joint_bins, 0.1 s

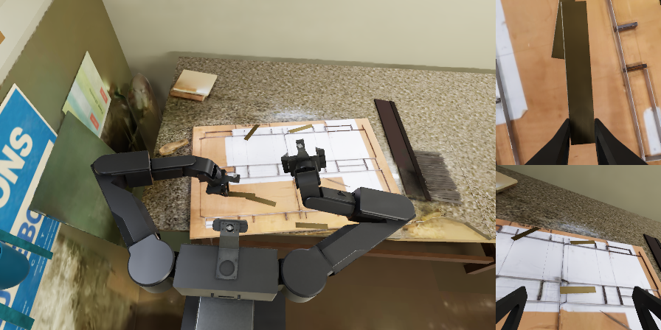R joints -90 55 83 -138 -36 -65 82, 423 -225 293, 93 -1 -38, 10 -95 28, 99. L joints 90 -38 -99 110 84 -23 -57, 353 50 89, -5 -42 -91, -100 9 1, 23. Camera -184 -46 1088, 56 1 -83, 5 -100 2

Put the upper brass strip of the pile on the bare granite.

128 128 128 128 128 128 128 253 129 121 128 126 127 116 128 31
